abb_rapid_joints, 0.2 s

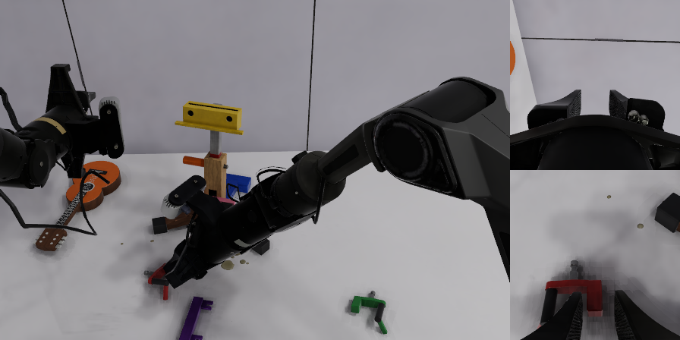R joints 37 127 -71 -82 -20 70, 353 68 22, 25 65 -72, 83 -52 -18, 22. L joints -12 115 -61 -1 -36 88, 538 194 180, 95 -18 -25, 25 -1 97, 31. Camera -181 -3 618, 78 -6 -62, -8 -100 0
T_ROB_R: MoveAbsJ [37.1,127.1,-70.8,-82.1,-19.7,70.4], vmax, fine, tool0;
T_ROB_R: g_MoveTo 22.4;
T_ROB_L: MoveAbsJ [-12.4,114.6,-61.0,-0.5,-36.1,88.4], vmax, fine, tool0;
T_ROB_L: g_MoveTo 30.5;

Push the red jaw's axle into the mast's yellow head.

T_ROB_R: MoveAbsJ [37.5,127.7,-71.3,-80.5,-19.7,69.0], vmax, fine, tool0;
T_ROB_R: g_MoveTo 21.0;
T_ROB_L: g_MoveTo 31.0;
